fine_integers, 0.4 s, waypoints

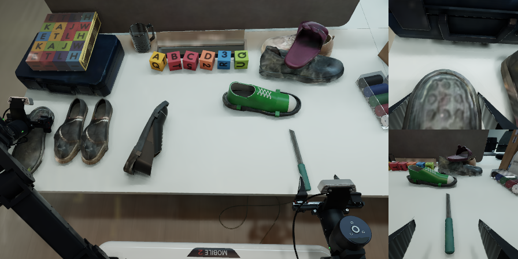R 239 -285 110, 97 5 -24, 5 -100 0, 88. L 484 634 20, 78 -8 -62, -8 -100 3, 87. Camera -1 -4 853, 46 8 -88, 4 -100 -6
23887,-28534,11024,-24532,-657,-19156,8780,48422,63446,1984,27765,-925,13329,8729

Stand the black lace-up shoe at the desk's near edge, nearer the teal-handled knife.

23888,-28538,11032,-24531,-654,-19160,8780,48720,63758,4988,28012,-725,13091,8780
